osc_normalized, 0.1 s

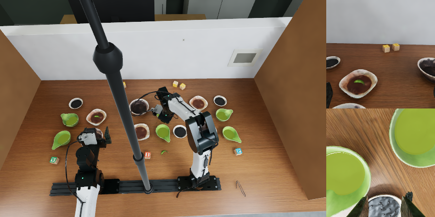R 348 -100 105, 19 6 -98, 85 -51 13, 25. L 242 255 191, 100 3 -8, 3 -100 2, 101. Camera -175 -49 995, 55 -4 -83, -4 -100 2

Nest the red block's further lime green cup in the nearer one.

[0.016, 0.034, -0.010, -0.020, 0.003, 0.010, 0.52, 0.000, 0.000, 0.000, 0.000, 0.000, 0.000, -1.00]
